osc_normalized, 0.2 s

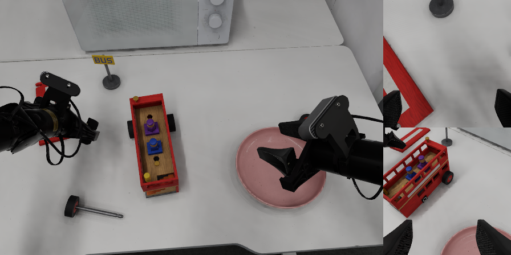R 256 -217 228, 57 60 -56, 70 -72 -6, 61. L 418 184 100, 61 -9 -79, -40 -89 -21, 89. Camera 0 -54 693, 53 -4 -85, -7 -100 0

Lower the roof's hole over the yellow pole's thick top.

[0.000, 0.000, 0.000, 0.000, 0.000, 0.000, -0.21, 0.109, 0.112, -0.039, 0.009, 0.095, 0.195, -0.81]
